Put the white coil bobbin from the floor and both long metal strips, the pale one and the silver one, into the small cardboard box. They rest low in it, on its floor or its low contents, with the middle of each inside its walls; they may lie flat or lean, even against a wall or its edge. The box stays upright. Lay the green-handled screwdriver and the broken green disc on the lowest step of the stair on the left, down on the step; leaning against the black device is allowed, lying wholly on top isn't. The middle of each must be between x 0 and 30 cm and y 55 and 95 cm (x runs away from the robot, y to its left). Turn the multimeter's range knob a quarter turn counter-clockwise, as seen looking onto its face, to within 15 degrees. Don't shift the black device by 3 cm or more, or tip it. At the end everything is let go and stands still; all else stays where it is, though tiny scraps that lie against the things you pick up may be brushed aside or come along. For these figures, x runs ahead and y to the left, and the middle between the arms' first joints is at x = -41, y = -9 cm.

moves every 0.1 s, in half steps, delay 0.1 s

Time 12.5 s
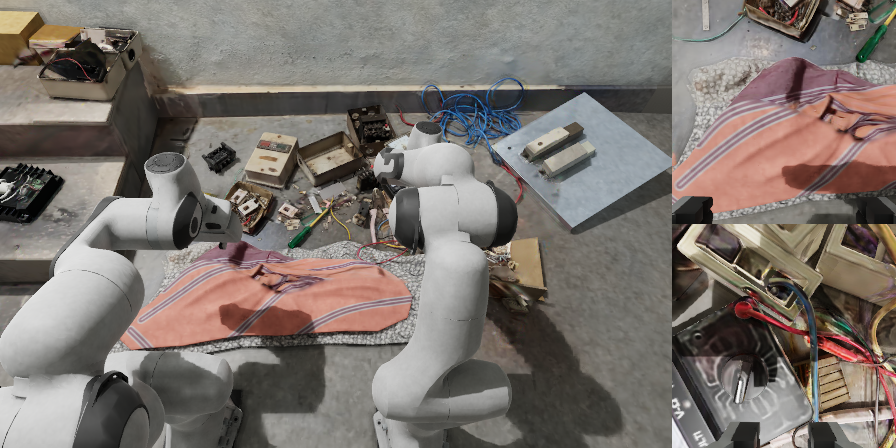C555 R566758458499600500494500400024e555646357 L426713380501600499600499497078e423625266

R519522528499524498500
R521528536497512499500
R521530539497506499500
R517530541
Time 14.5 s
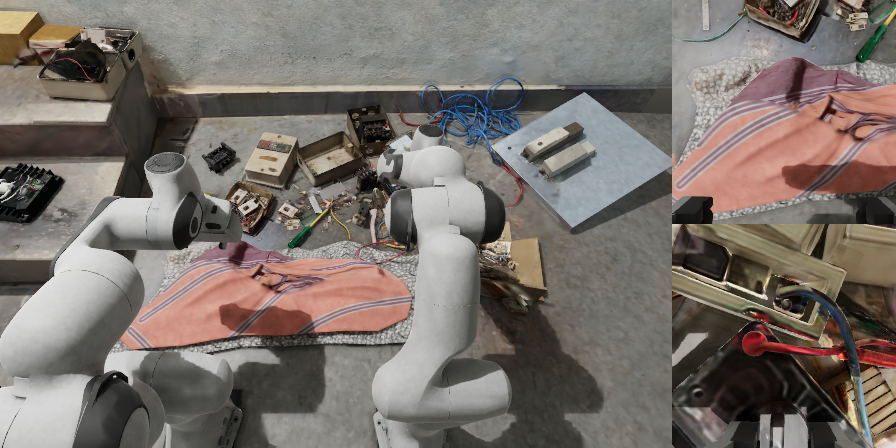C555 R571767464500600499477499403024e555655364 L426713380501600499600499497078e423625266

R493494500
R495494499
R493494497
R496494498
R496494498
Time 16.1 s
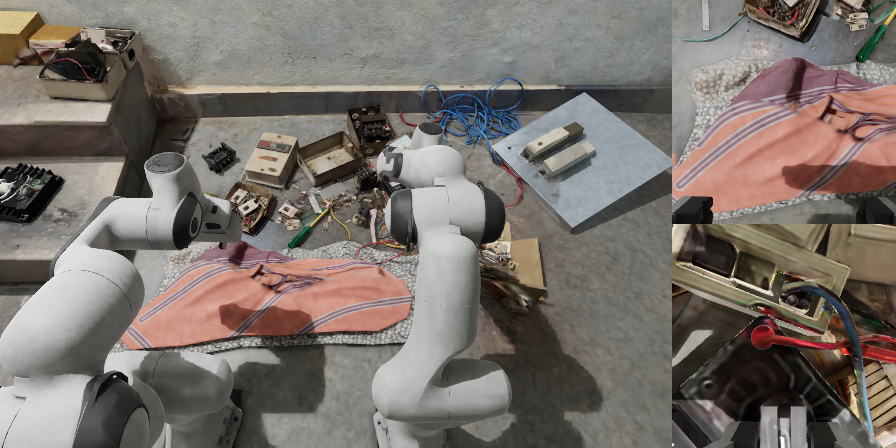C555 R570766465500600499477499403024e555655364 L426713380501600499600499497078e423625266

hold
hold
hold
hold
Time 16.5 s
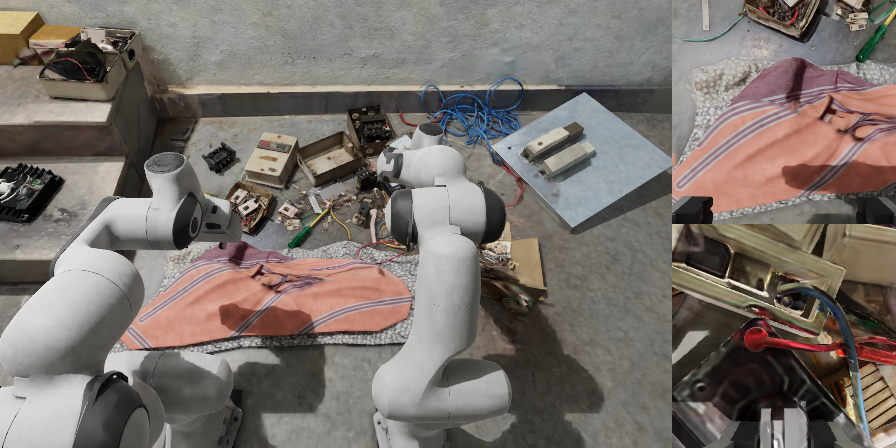C555 R570767464500600499477499403024e555655364 L426713380501600499600499497078e423625266

hold
R501500502502500499495
R501500502502500499495
R500500500500500500491
R500500500500500500493
R500500500500500500495
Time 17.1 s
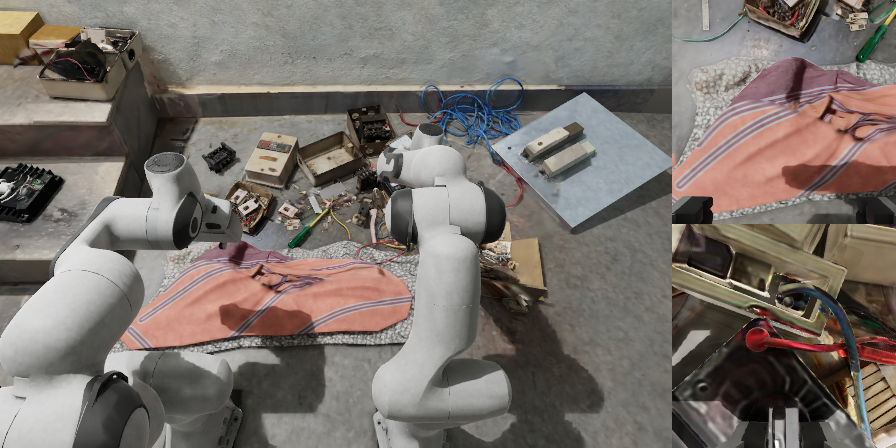C555 R571767464500600499477499403011e555655364 L426713380501600499600499497078e423625266

R500500500500500500495
R500500500500500500495
R500500500500500500495
R500500500500500500506
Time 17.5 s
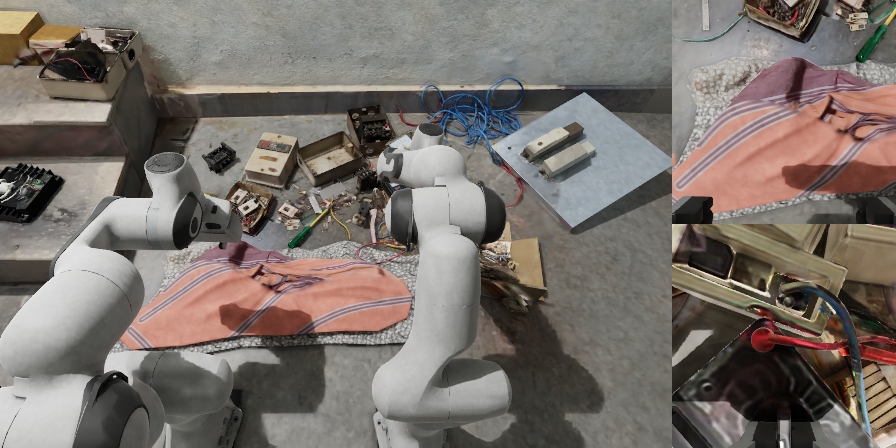C555 R571767464500600500477499403007e555655364 L426713380501600499600499497078e423625266

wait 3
R500506500
R500510500
R500510500
R500510500
R500510500500464500500
R500510500500426500500
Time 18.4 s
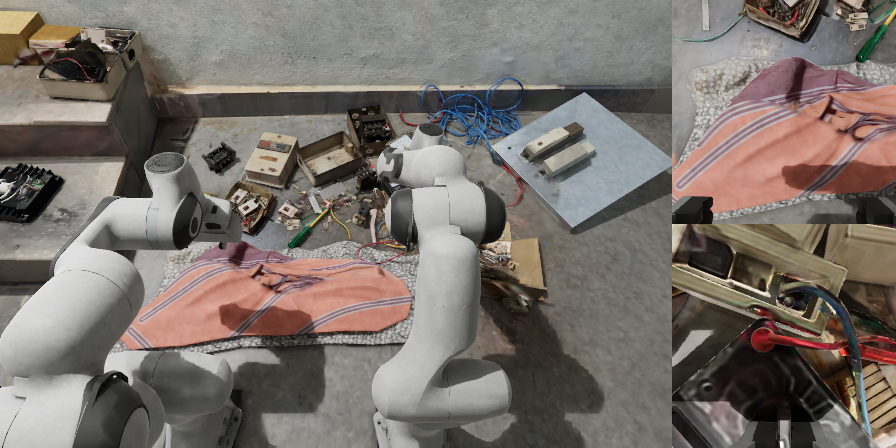C555 R571767464500600500479499402007e555655364 L426713380501600499600499497078e423625266

R500510500500400500500
R500510500500386500500
R498510501502380499500
R498510501501378497500
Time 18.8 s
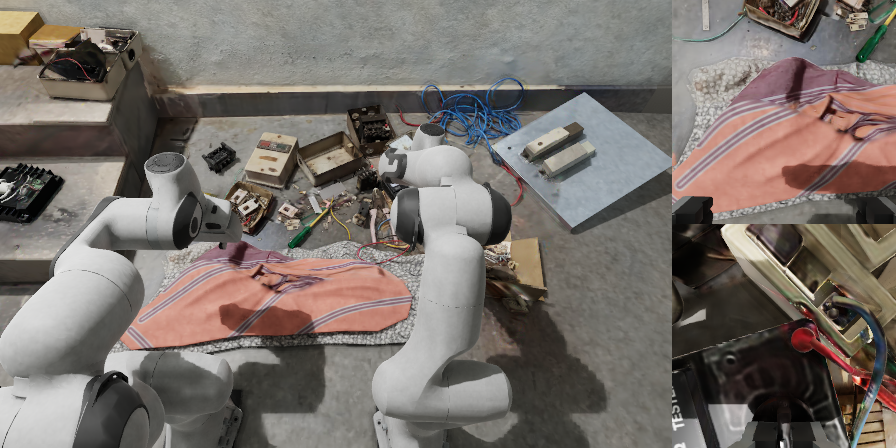C555 R571767464499600499527500404007e558655363 L426713380501600499600499497078e423625266

R498510501501378497500
R498510501501376497500
R498510501502376499500
R498510501502376499500
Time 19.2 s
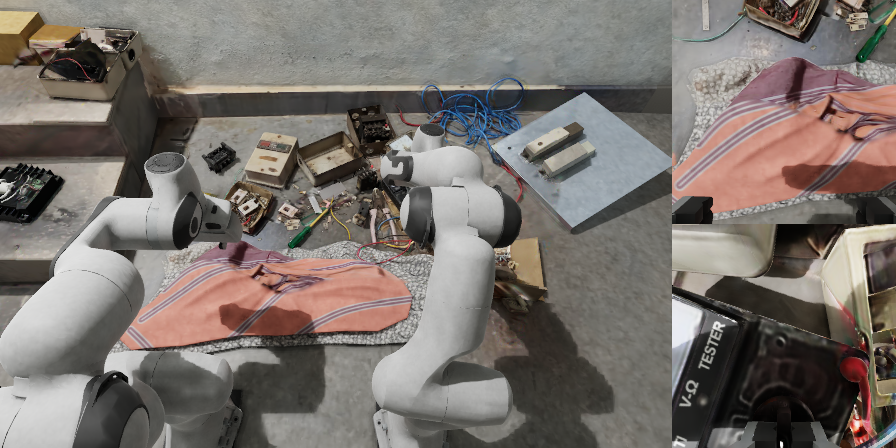C555 R571767464499600499579500438007e562654363 L426713380501600499600499497078e423625266

R497510502502414499500
R497510502499450498500
R498510504499476498500
R498510504499488498500
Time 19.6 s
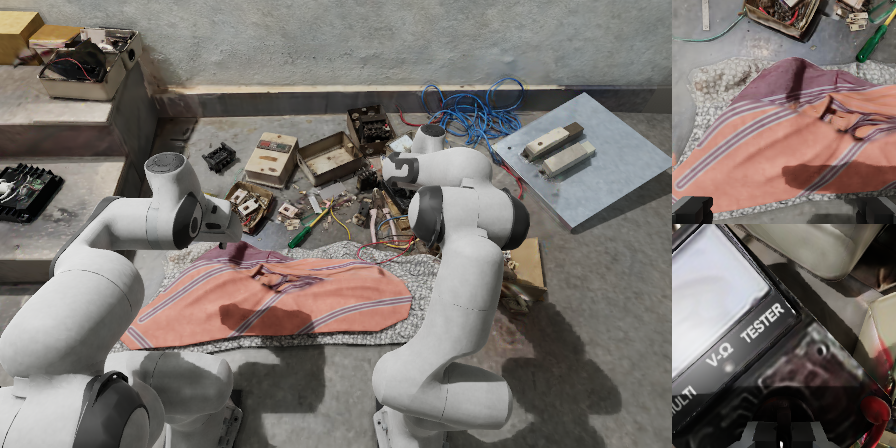C555 R571767464499600500597501475007e566654362 L426713380501600499600499497078e423625266

R498510504499494498500
R498510504
R499510503
R499510503
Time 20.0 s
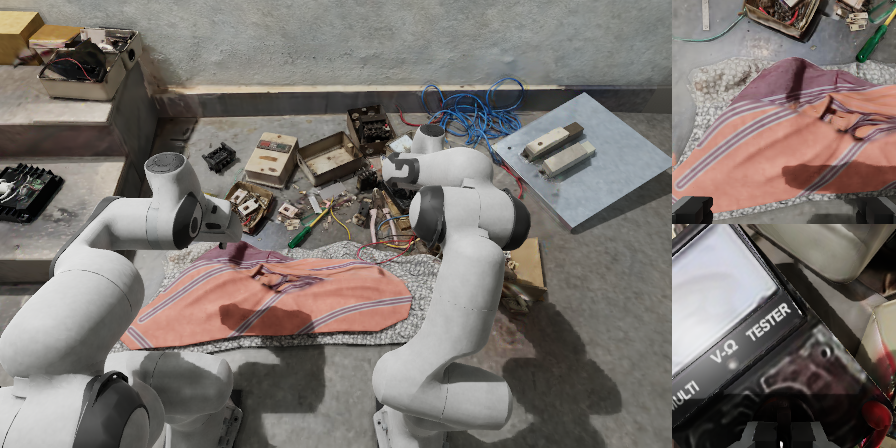C555 R571767464499600500598501479007e566654362 L426713380501600499600499497078e423625266

R499510503
R499510503
R499510503
R499506503 L487516522496500500460
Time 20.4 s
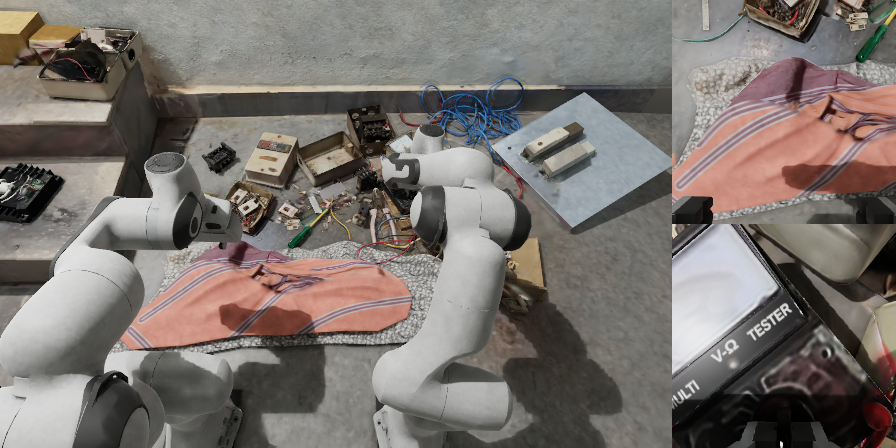C555 R571767464499600500598501480007e566654362 L426713380501600499600499497078e423625267

R499500503 L474532543491500501460
R499496503 L462546565487498501475
R499496503 L461544563487500501500
R499496503499502498514 L455552573485500502511
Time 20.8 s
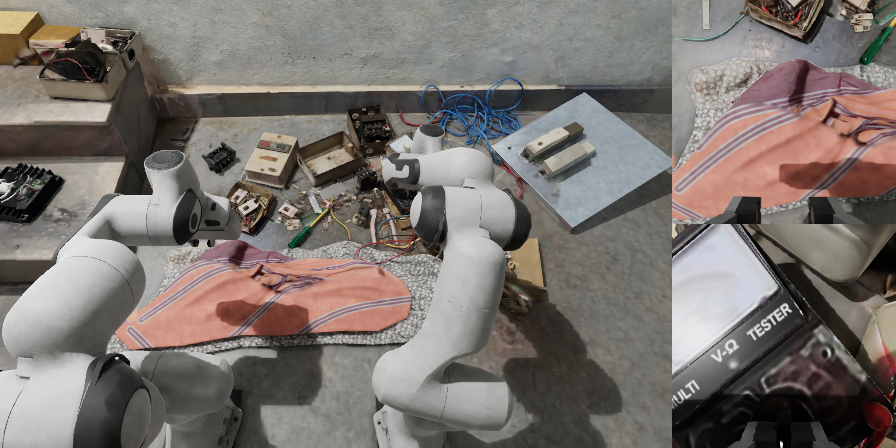C555 R571767464499600500598501480007e566654362 L425715382501600497600499499026e423623271

R499494503499502498513 L451554578485502502500
R499494503499502498509 L448558585483502503500
R504492502 L454550572485502502500
R507490503 L453552574485504502500
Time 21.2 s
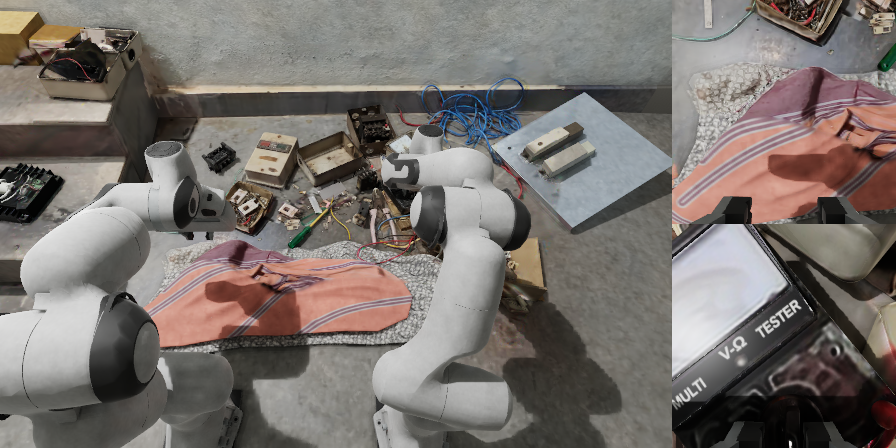C555 R570767464499600500598501481018e566655362 L419722392502599490600498501036e423619289

R507488503 L453554577485504502500
R507486503 L448556585485504502500
R507486503 L456548570488502503500
R505484501 L452552573486502504500
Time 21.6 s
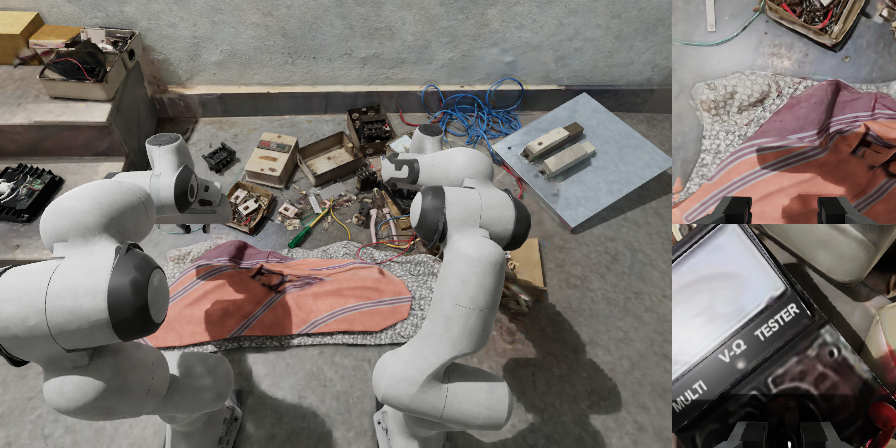C555 R570766464499600500598501480017e566654362 L414728401502599484600498501036e422619305

R504482500 L452554575485504502500
R503480498 L448558580483504503500
R502482496 L455548566485504502500
R504468495 L454550567482502501500
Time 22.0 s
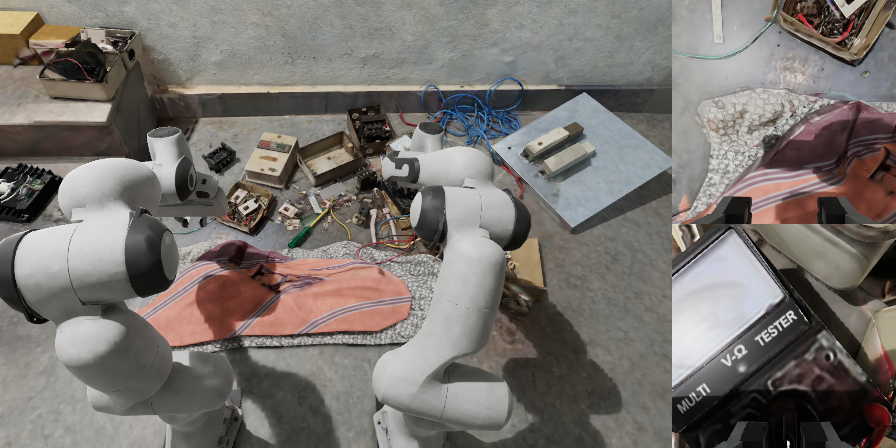C555 R570765465500600500598500480017e566654362 L409734409502598480600498502036e421621318

R503454493 L453550570482502501500
R505440492 L449552575479502501500
R504446491 L458544562484504500500
R505444485 L457548565481504500500
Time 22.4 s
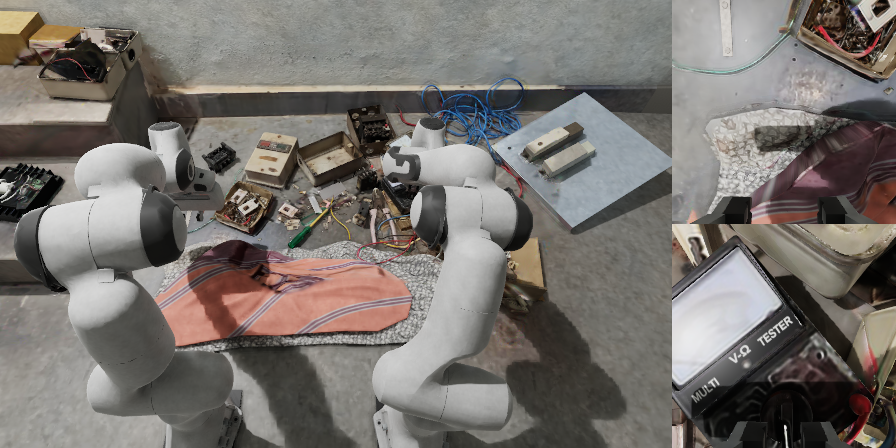C555 R571761465500600500598500480017e566653361 L404740418501597474600499503036e420625331

R507446477 L457550568481502500500
R508446470 L452552575481502500500
R505456469 L457544565484502500500
R512454453 L457548568483502499500
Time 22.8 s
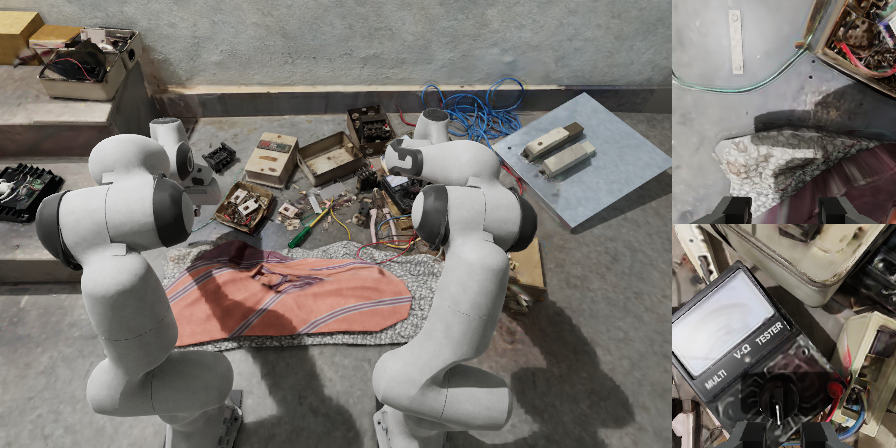C555 R572753465501600500598499479017e566648358 L398747427501595467600500503036e418633345

R517452439 L458550569483502499500
R524448423 L453554577483502499500
R519456430 L462546565487502498500
R520458423499498505500 L462554565485502498500
